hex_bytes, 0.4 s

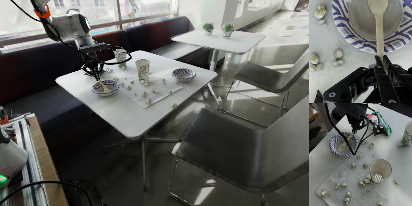R -329 417 817, 20 95 -23, -76 0 -65, 8. Camera 463, -1 59 81, 100 1 0

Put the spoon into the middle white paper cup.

8BE7B06787E071A99BFFF
